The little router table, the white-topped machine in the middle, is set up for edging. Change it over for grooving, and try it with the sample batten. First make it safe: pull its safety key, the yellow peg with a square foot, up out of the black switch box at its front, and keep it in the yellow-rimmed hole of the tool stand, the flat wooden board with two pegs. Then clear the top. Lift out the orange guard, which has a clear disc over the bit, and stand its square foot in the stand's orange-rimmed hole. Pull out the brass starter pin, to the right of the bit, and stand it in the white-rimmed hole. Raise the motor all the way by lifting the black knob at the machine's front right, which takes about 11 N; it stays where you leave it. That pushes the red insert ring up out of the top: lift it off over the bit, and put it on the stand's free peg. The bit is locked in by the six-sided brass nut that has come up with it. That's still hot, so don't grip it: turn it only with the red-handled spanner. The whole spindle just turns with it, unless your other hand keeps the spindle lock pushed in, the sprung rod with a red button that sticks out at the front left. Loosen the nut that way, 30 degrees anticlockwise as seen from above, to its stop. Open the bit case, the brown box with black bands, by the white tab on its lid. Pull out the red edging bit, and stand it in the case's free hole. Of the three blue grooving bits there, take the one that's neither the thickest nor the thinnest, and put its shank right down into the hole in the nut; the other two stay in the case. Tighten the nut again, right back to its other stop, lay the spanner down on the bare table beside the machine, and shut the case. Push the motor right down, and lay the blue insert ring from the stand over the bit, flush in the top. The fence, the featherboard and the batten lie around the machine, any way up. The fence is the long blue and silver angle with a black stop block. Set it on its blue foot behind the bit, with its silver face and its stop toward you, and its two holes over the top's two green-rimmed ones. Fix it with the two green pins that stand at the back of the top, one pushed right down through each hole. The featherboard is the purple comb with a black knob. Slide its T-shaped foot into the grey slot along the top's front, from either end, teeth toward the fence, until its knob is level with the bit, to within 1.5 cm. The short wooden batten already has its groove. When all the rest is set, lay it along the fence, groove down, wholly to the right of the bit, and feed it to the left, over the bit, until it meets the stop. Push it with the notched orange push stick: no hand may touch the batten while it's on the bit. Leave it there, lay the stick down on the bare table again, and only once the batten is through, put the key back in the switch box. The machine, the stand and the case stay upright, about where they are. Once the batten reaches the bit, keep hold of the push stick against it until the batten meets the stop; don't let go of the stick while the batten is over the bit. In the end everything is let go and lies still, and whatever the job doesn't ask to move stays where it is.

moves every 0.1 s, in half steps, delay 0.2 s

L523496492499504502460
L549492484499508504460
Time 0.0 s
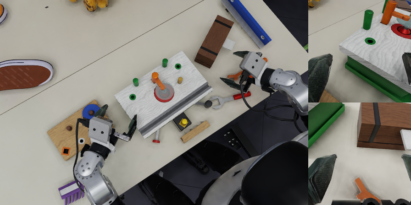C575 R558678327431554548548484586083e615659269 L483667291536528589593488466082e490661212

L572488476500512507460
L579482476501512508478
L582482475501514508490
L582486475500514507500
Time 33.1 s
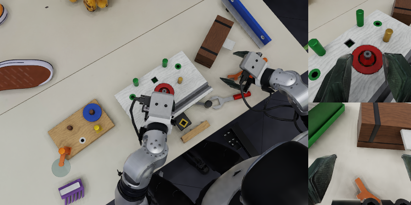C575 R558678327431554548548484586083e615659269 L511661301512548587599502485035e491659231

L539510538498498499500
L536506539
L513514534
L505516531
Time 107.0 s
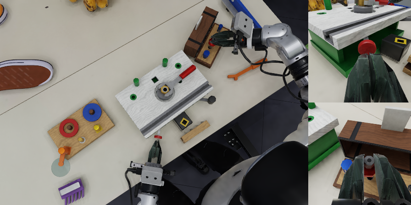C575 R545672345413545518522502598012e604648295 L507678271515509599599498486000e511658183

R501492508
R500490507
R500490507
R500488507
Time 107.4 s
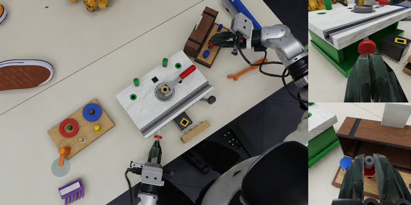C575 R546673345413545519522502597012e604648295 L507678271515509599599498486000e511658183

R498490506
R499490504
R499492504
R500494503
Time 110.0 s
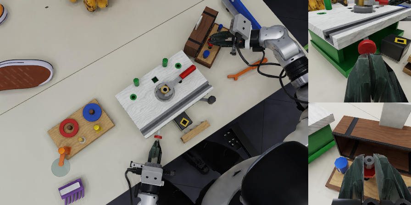C575 R545674347412542520521499598012e603650295 L507678271515509599599498486000e511658183

R502512497
R502512497
R504512498
R504512498
R505510496
R508510496
R509508494
R511506495
R508504496
R507502497
R507502497
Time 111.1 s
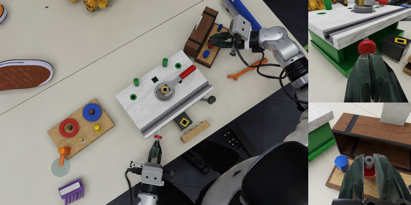C575 R545675347412543520522499598012e603650295 L507678271515509599599498486000e511658183

R507504497
R506506499
R504506501
R502508501
R502510501
R502508501
R502504501
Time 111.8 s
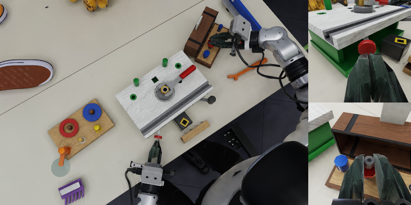C575 R545676347412543520522500598012e603650295 L507678271515509599599498486000e511658183

hold
hold
hold
hold
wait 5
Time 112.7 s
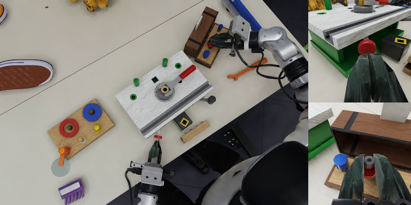C575 R545676347412544520522500598012e603650295 L507678271515509599599498486000e511658183

hold
hold
R500508500
R500514500
R500512500
R498504499
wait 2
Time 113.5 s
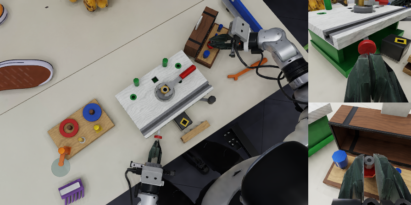C575 R546678347412544520522500598012e602651295 L507678271515509599599498486000e511658183

hold
R497502500500500500517
R497502500500500500517
R497500498499500502513
R494492498
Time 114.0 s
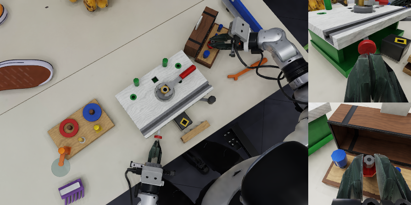C575 R546679347413545520522500598020e602651295 L507678271515509599599498486000e511658183

R496490499
R496490499
R497492500
R497492500
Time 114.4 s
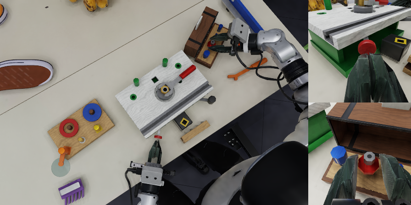C575 R546679346413546520522500597027e602651294 L507678271515509599599498486000e511658183

hold
hold
hold
hold
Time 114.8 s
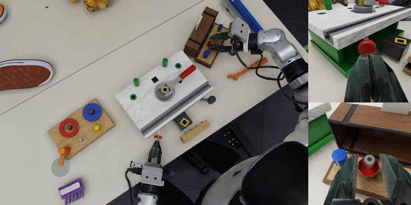C575 R546679346413544520522500598027e603651294 L507678271515509599599498486000e511658183

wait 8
R514488498
R526474494
R549462504499506502500
R555460510499512504500
R542468513501512506500
R530484524501514508500
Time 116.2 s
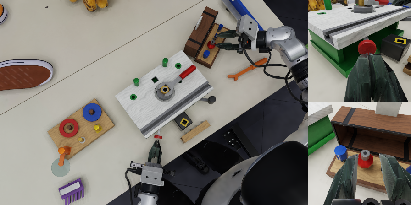C575 R552674347413545522524499597027e606648293 L507678271515509599599498486000e511658183

R524498535503518507500
R526506539501522506500
R521508530500516503500
R517508525500514503500
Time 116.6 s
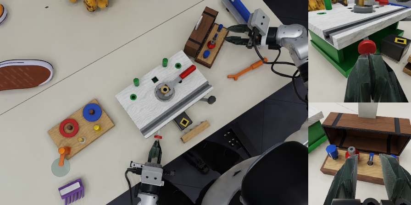C575 R557671351414541530532500595027e608647292 L507678271515509599599498486000e511658183

R516510522500512503500
R514512518502512501500
R514510518502510501500
R513510517502510501500
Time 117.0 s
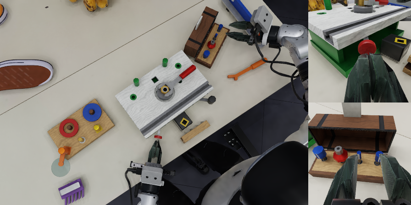C575 R559672355415538536540501592027e607648293 L507678271515509599599498486000e511658183

R513512517500510500500
R509510514500508500500
R507508510
R506508505
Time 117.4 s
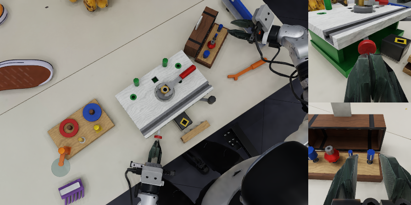C575 R561673357417537541544500590027e606649293 L507678271515509599599498486000e511658183

R504508501
R503508500
R503508500
R503508500
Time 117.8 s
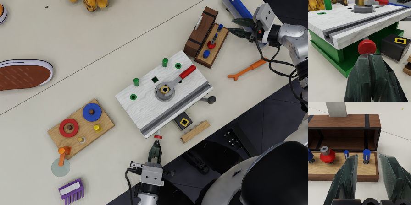C575 R561673358417536543546500589027e606649293 L507678271515509599599498486000e511658183

R503506500
R501504498
hold
hold
hold
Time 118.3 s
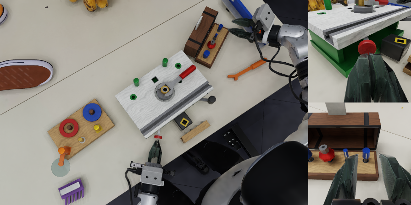C575 R562673358418537543546500589027e605649293 L507678271515509599599498486000e511658183

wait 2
R485512507
R476522512
R474526516
R482526512
R486524509
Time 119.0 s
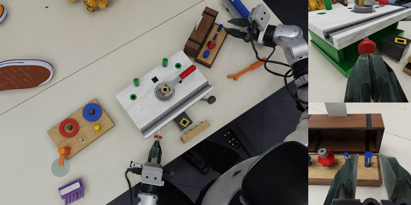C575 R558675359417536542546501589027e603650294 L507678271515509599599498486000e511658183

R487518508
R488516506
R489514505
R488514506
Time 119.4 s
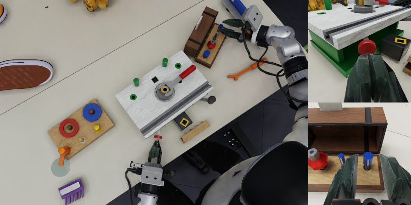C575 R556679361418537543546500589027e599651296 L507678271515509599599498486000e511658183

R488512506
R492510504
R496506499
hold
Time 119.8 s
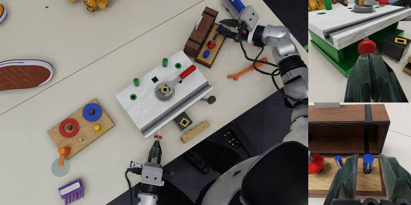C575 R554681362418537543547500588027e596651298 L507678271515509599599498486000e511658183

R496500499
R496500499
hold
hold
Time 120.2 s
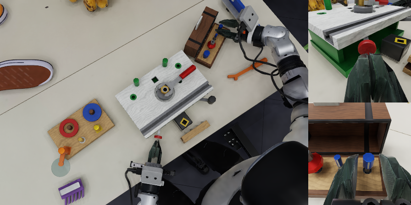C575 R554681362418537543547500588027e595651298 L507678271515509599599498486000e511658183

hold
hold
hold
hold
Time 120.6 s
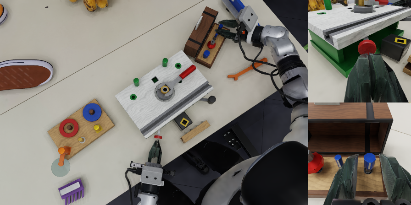C575 R553681362418538543546500589027e595651298 L507678271515509599599498486000e511658183

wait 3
R500500500500500500473
R500500500500500500473
R500500500500500500486
R500500500500500500489
R500500500500500500489
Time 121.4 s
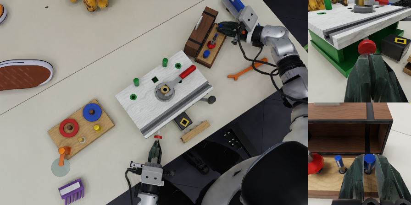C575 R553681362418538543546500589012e595651298 L507678271515509599599498486000e511658183

R500500500500500500489
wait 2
R500492503
R499484504
R500474503
R500466503
R499454502
R500444503
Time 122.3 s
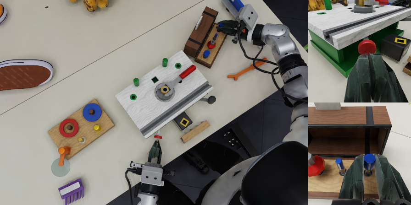C575 R553679362418539542545500589012e596650298 L507678271515509599599498486000e511658183

R486420482500496503490
R471402464500492503490
R454390444499486504490
R449388438498486506490
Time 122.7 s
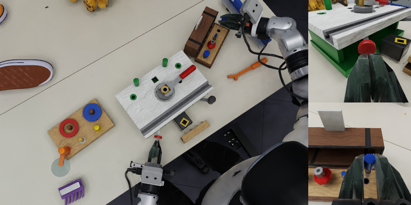C575 R553669362418539542545499589012e600647298 L507678271515509599599498486000e511658183

R450410436498486503490
R453436436498488503490
R454450437498490503490
R454462437500490503490
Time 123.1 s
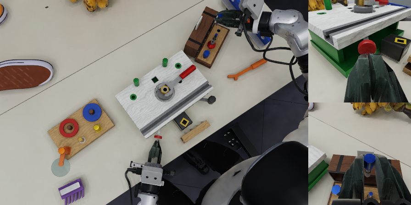C575 R544653352414539535537499593012e605642297 L507678271515509599599498486000e511658183

R454474434499492502490
R450478432500490503490
R467484454500494503490
R468488455502494501490
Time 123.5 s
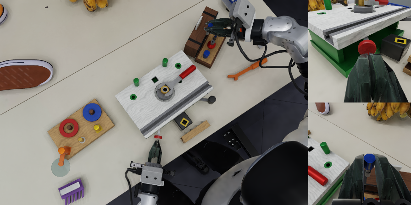C575 R536648341412539529531500595012e605642297 L507678271515509599599498486000e511658183

R463494449500494503490
R452494433500492503490
R468498455
R468500455498494499490
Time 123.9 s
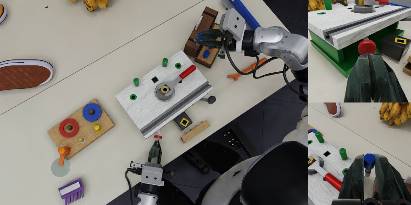C575 R527646330410537525526500596012e602644298 L507678271515509599599498486000e511658183

R465504450498494499490
R452506433498490499490
R470508453498494499490
R471516454498494499490
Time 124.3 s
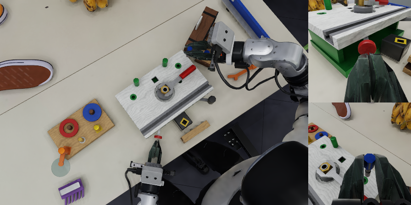C575 R521646323410537522523499597012e598647299 L507678271515509599599498486000e511658183

R470520456498494499490
R465518450498492499490
R469516458501494498490
R481512472
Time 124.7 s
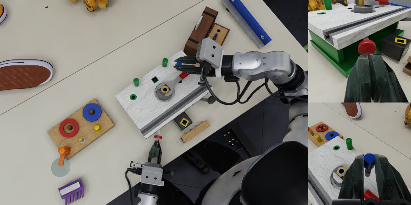C575 R515648314409537518519499598012e592650299 L507678271515509599599498486000e511658183

R487512481
R488510482498498499490
R485510479
R488510482499496502490
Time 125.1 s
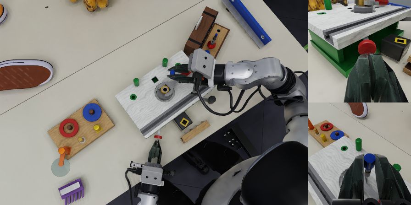C575 R512650309409538516517499599012e589652299 L507678271515509599599498486000e511658183

R489510485
R491508489
R490506490500498500490
R490506490
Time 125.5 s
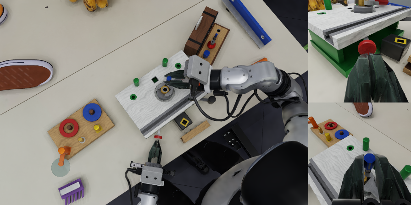C575 R509652306408538514514499599012e587654299 L507678271515509599599498486000e511658183

R495504494
R497502498
hold
hold
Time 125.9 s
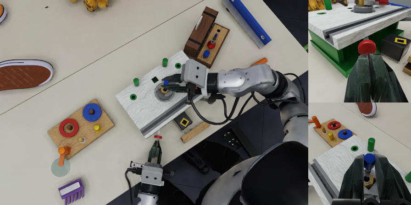C575 R508653304408538512513499599012e586655298 L507678271515509599599498486000e511658183

hold
hold
hold
hold
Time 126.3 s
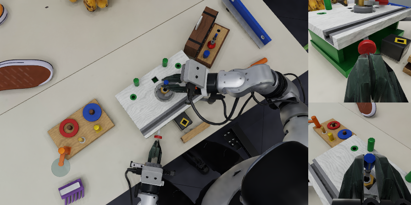C575 R508653304408538512513499599012e586655298 L507678271515509599599498486000e511658183

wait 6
R504508498
R505514496499502502490
R505512496
R501508496
R498510496
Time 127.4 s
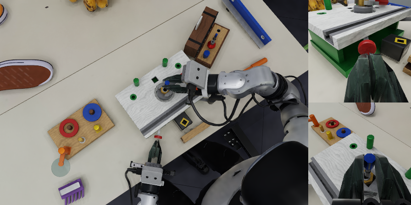C575 R509655304409538514515500599012e587656297 L507678271515509599599498486000e511658183

R498514496
R500514497
R497512498
R497510498
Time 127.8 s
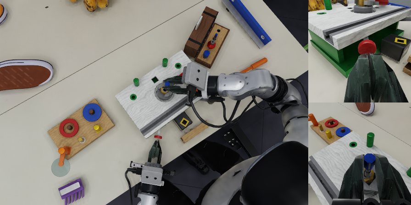C575 R509657304408537515516500599012e588657296 L507678271515509599599498486000e511658183

R497510498
R497512500
R499510502
R500508500
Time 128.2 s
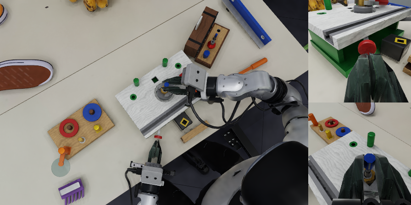C575 R508657304408537514515499599012e588657296 L507678271515509599599498486000e511658183

R500506500
R500506500
R500504500
R500504500
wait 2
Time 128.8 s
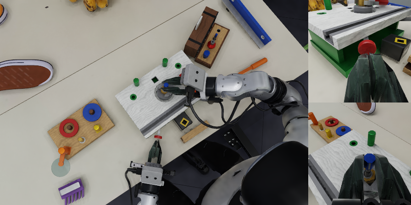C575 R508658304408537514515500599012e588658295 L507678271515509599599498486000e511658183

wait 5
R500508500
R500514500
R502516501
R502514501
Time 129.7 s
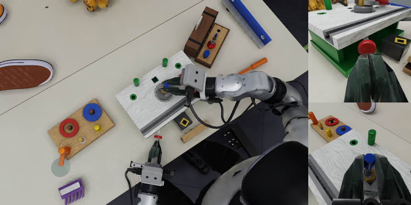C575 R508659304408537514515500599012e589658295 L507678271515509599599498486000e511658183

R502516501
R502518501
R502514501
R502508501
